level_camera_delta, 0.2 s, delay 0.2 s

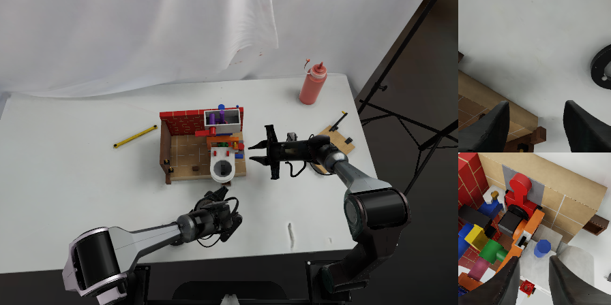R 72 806 376, -75 61 24, 13 50 -86, 24. L -87 834 208, -27 90 33, -66 8 -75, 44. Camera 940, -1 91 42, 100 1 0

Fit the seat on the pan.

R500500500500500500501 L462537480496467512499
